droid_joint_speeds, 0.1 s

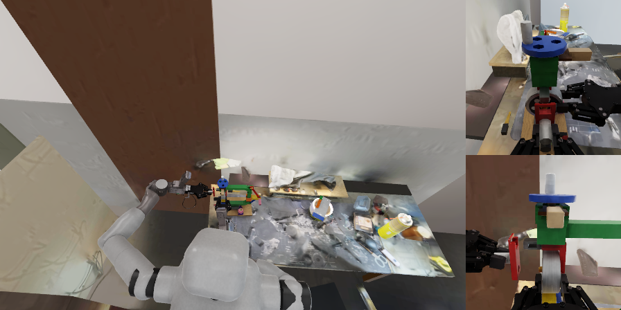R joints 14 12 -66 -99 15 7 -61, 460 38 163, 99 10 -1, 10 -99 1, 24. L joints -52 52 64 -74 -56 -6 -63, 484 115 181, 10 -96 -25, -99 -11 0, 15. Camera -102 -39 1193, 65 4 -76, 8 -100 2

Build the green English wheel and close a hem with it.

[0.00, 0.00, 0.00, 0.00, 0.00, 0.00, 0.00, 0.85, -0.04, -0.08, 0.01, 0.09, 0.02, 0.01, -0.08, 1.00]
